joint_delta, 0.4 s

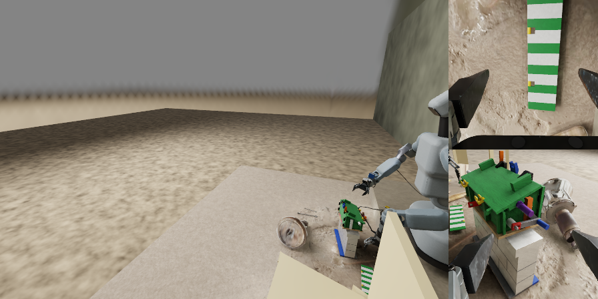R joints -53 28 -28 72 46 47 -38, 381 -227 330, 45 86 -23, 89 -44 13, 79. L joints 80 -46 -25 -95 43 3 63, 309 371 197, 16 -9 -98, -99 5 -17, 86. Camera 602 1836 1219, 44 -86 -28, -89 -45 0

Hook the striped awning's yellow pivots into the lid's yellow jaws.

R464513562498488487477501 L438489539610520466500501
